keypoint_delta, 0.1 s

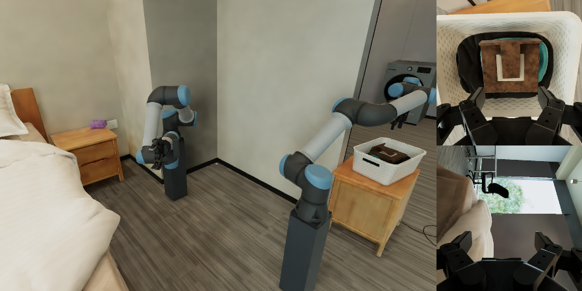R -289 529 993, -13 -7 -99, 1 -100 7, 85. L 1103 568 1480, -1 100 0, 87 0 50, 72. Camera 1338, 0 42 91, 100 0 0

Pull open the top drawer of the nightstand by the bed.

R470517504490506503490497502 L500500500504500502496500498
